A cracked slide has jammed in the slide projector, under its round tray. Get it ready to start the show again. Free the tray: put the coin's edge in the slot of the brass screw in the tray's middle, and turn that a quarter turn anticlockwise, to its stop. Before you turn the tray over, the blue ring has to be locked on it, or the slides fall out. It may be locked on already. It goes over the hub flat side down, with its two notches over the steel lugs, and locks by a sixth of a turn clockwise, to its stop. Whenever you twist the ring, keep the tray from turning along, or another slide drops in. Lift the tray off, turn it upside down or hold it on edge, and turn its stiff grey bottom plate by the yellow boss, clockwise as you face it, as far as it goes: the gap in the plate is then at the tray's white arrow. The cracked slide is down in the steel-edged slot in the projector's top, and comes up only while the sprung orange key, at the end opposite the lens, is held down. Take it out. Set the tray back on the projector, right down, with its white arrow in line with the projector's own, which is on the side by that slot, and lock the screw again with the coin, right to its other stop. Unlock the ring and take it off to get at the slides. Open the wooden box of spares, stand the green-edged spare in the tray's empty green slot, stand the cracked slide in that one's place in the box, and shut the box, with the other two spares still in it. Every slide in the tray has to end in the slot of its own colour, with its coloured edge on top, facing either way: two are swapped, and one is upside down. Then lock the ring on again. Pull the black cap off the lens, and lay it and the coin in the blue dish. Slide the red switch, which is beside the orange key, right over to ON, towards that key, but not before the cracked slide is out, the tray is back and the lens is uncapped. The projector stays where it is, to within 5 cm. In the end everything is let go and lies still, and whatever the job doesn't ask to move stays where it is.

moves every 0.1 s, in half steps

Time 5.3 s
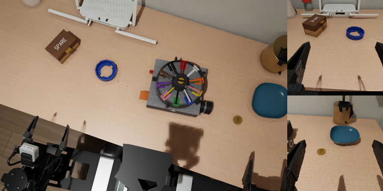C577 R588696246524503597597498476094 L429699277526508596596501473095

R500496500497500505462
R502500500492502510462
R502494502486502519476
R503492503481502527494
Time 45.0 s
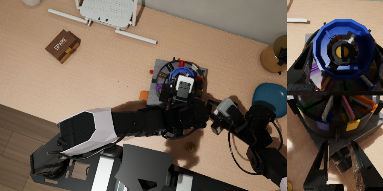C577 R548710292438549561569498572029 L528697310522547586597500475079

R500504500
R500504500
hold
hold
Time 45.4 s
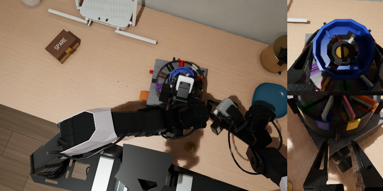C577 R548711292438550561569499572029 L528697310522547586597500475079

hold
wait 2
R498502502 L502502500504500499490
R495506503 L502506500506498499490
R490510508 L500514500505498503490
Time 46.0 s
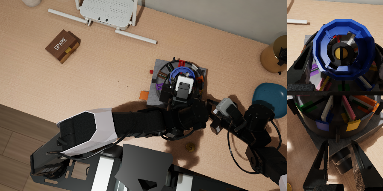C577 R547711293438549561569499572029 L529696311522544587597499476079

R488512509 L502516500507498503490
R488512509 L502514502507498503490
R490510508 L502514500
R490508508 L502510500
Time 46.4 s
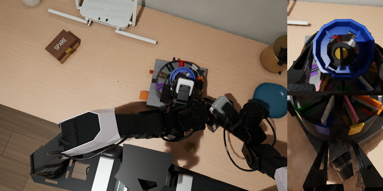C577 R545713294437549560569499572029 L529698311520542589597500478079

R490508508 L500506500
R490506508
R495504505
hold
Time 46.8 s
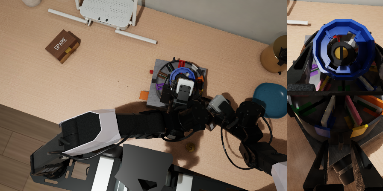C577 R544715295437550560569500572029 L529698311520542589597500478079

hold
hold
R500498502500500500471
R500500500500500500471
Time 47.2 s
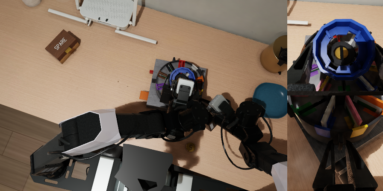C577 R544715295437550560569500572015 L529698311520542589597501478079

R500500500500500500485
R500500500500500500495
R500500500500500500495
R500500500500500500495
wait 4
L498510500500502500490
L496518499
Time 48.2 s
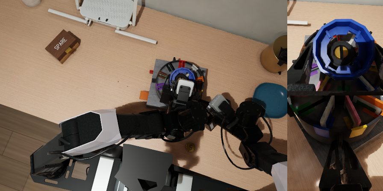C577 R544715295438550560569500572006 L529698311521541589597501477079

L496516499
L500512500
L500512500
L500512500
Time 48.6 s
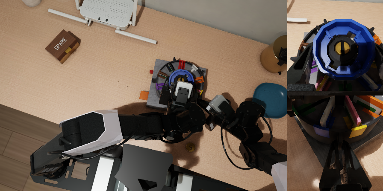C577 R544715295438550560569500572006 L528702310521541589597501477079

L500510502
L501508504
L501506506
L502506508
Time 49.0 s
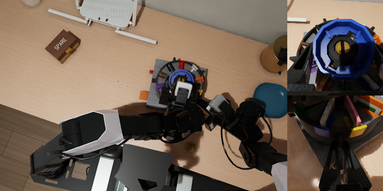C577 R544715295438550560569500572006 L529702310521541589597501477079

L503506512
L501508514
L500508510
L499508506
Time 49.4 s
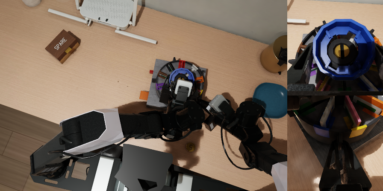C577 R544715295438550560569500572006 L529702311522541589597500477079

L499508504
L499510504
L499510504
L499510504
L499508504
L498508502
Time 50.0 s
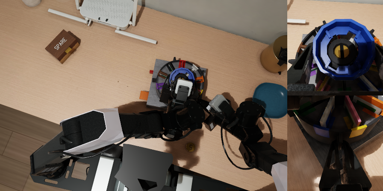C577 R544715296438550561570500572006 L529702312522541589597499476079

L498506502
L498506502
L498506502
L498506502
L498506502
L498506502
L498506502
L498506502
L498506502
L498506500
L497506503
L497506503
L497508505497502503490
L497508507493502504490
L497510507487500505490
L497514507483500506490
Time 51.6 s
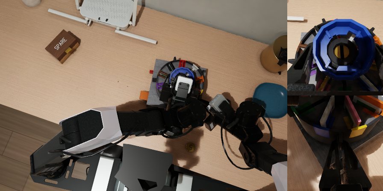C577 R544715296438550561570500572006 L529702312523547586597499475079

L497516503481500508490
L496518501481498508490
L496520499482498510490
L495522497484500510490
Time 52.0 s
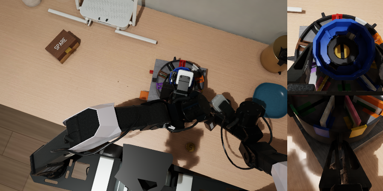C577 R544715296438550561570500572006 L529703312521556580597497476079

L495522495490502508490
L495520495496502509490
L495520495498500509490
L495520495497500507490
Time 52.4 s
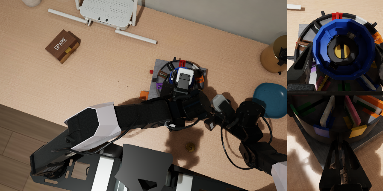C577 R544715296438550561570500572006 L529703312521559578597497476079

L495520495498502509490
L495520495498502509490
L495520495499500506490
L497520495497502507490
L495520495497502507490
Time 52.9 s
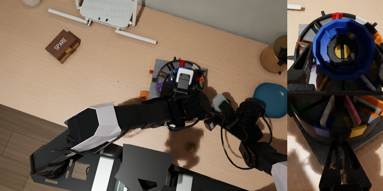C577 R544715296438550561570500572006 L529703312521559578597497476079

L495520495497502507490
L497520495498502509490
L495520495498502509490
L495520495498502509490
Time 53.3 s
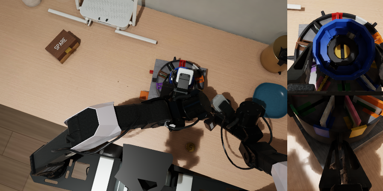C577 R544715296438550561570500572006 L529703312521559578597497476079

L497520495497502507490
L495520495497502507490
L495516495498502509490
L495510495498502509490
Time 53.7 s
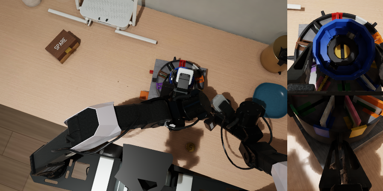C577 R544715296438550561570500572006 L529703312521559578597497476079

L497500495500500508490
L496490493503500505490
L498480490512502499490
L497470488520502496490
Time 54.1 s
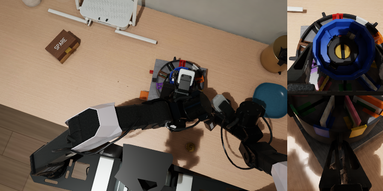C577 R544715296438550561570500572006 L529703312520557580597500476079

L499468486523502493490
L501466484527502490490
L501474484522502489490
L501482485514502489490
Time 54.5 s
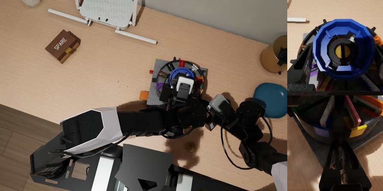C577 R544715296438550561570500572006 L529702312522544587597502475079

L501484487507502492490
L500482490503500495490
L500480490
L500480490
L502480491
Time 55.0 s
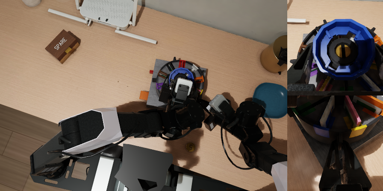C577 R544715296438550561570500572006 L529702312522543588597501475079

L502480491
L503484493
L501488496
L502490498
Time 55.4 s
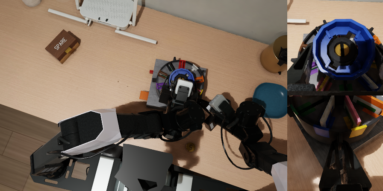C577 R544715296438550561570500572006 L529701311522542588597501475079

L502494498
hold
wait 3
L498500502502500500490
L499500504
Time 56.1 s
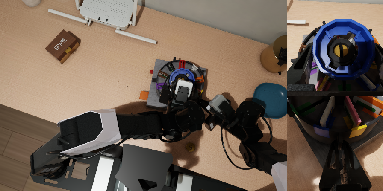C577 R544715296438550561570500572006 L529700310523541588597500475079

L497508505
L498514502
L500514502
L500512502
